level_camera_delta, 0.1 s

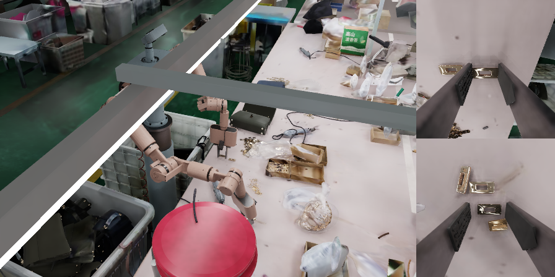R 183 1263 1192, 22 96 16, 50 3 -87, 50. L 82 1261 1675, -2 100 -1, -95 -1 31, 38. Camera 1286, 0 56 83, 100 0 0

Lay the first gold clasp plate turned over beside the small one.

R500500500500500500501 L501501501500500500495
